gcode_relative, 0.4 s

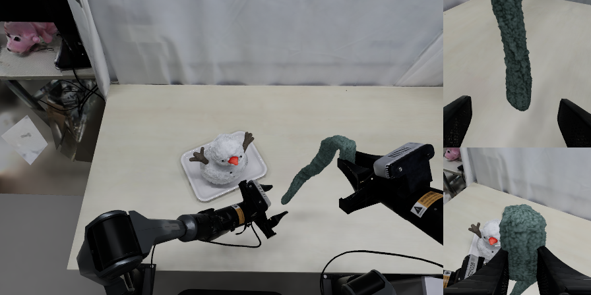R 194 -181 472, 74 45 -49, 52 -85 0, 21. L 217 -97 155, 44 -79 -43, -88 -48 -2, 75. Camera -44 40 958, 47 2 -88, 4 -100 0

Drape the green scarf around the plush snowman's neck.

T1 G91 G1 X0.0 Y0.0 Z0.0 A0.0 B0.0 C0.0 S0.0
T2 G91 G1 X8.1 Y-18.2 Z-12.2 A-0.3 B-0.1 C-0.3 S64.5
